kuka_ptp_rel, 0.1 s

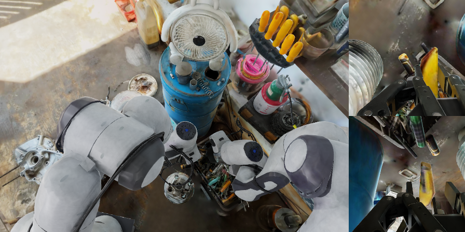R joints -14 48 11 -136 -78 199 -13, 394 -61 254, 7 45 -89, -99 13 -1, 50. L joints -22 41 -3 -135 32 174 38, 397 27 226, -1 3 -100, 100 -8 -1, 27. Camera 162 1 1286, 36 9 -93, 20 -98 -1

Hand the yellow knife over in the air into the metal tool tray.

R: PTP_REL {A1 0.49, A2 -0.21, A3 -0.38, A4 -0.36, A5 1.09, A6 0.41, A7 -0.95}
R: GRIP(49.5)
L: PTP_REL {A1 0.20, A2 0.04, A3 -0.13, A4 0.08, A5 0.40, A6 -0.07, A7 -0.48}
L: GRIP(0.1)
